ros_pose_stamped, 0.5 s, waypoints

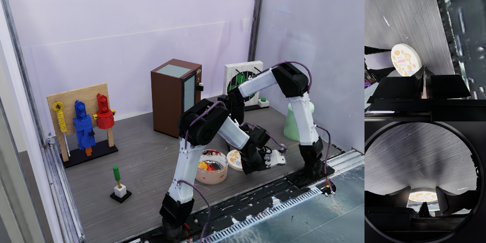R 278 -157 12, -11 4 -99, -38 -93 1, 78. L 120 -102 20, 20 -58 -79, -81 36 -46, 0. Camera -624 606 853, 75 -40 -52, -47 -88 0
right_pose: {position: {x: 0.2779, y: -0.1566, z: 0.0124}, orientation: {x: -0.979, y: 0.193, z: 0.058, w: 0.008}}
right_gripper: {position: 0.0778}
left_pose: {position: {x: 0.1195, y: -0.1020, z: 0.0197}, orientation: {x: 0.470, y: -0.821, z: 0.318, w: 0.061}}
left_gripper: {position: 0.0000}

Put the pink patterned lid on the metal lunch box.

right_pose: {position: {x: 0.2779, y: -0.1552, z: 0.0132}, orientation: {x: -0.979, y: 0.193, z: 0.059, w: 0.011}}
right_gripper: {position: 0.0786}
left_pose: {position: {x: 0.1179, y: -0.1003, z: 0.0178}, orientation: {x: 0.471, y: -0.822, z: 0.314, w: 0.063}}
